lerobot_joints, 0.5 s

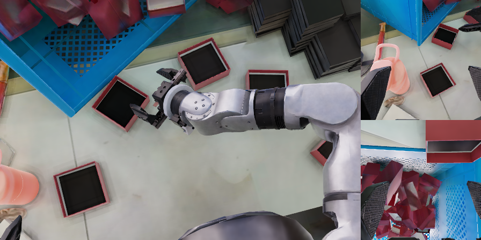R joints -86 -36 97 2 -78 -5 27, 354 42 88, 61 50 -61, -64 76 -1, 82. L joints 35 63 101 -37 -58 85 -63, 163 281 265, 76 -30 -58, -36 -93 1, 82. Camera 111 34 714, 26 -6 -96, -23 -97 0
{"right_j1.pos": -86.5, "right_j2.pos": -36.1, "right_j3.pos": 96.8, "right_j4.pos": 2.3, "right_j5.pos": -78.4, "right_j6.pos": -4.9, "right_j7.pos": 26.9, "right_grip.pos": 99, "left_j1.pos": 35.1, "left_j2.pos": 63.4, "left_j3.pos": 100.7, "left_j4.pos": -37.0, "left_j5.pos": -57.9, "left_j6.pos": 84.9, "left_j7.pos": -63.1, "left_grip.pos": 100}

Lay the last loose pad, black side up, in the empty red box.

{"right_j1.pos": -88.1, "right_j2.pos": -58.3, "right_j3.pos": 97.2, "right_j4.pos": -15.4, "right_j5.pos": -76.7, "right_j6.pos": -8.3, "right_j7.pos": 24.8, "right_grip.pos": 100, "left_j1.pos": 35.1, "left_j2.pos": 63.4, "left_j3.pos": 100.7, "left_j4.pos": -37.0, "left_j5.pos": -57.9, "left_j6.pos": 84.9, "left_j7.pos": -63.1, "left_grip.pos": 100}
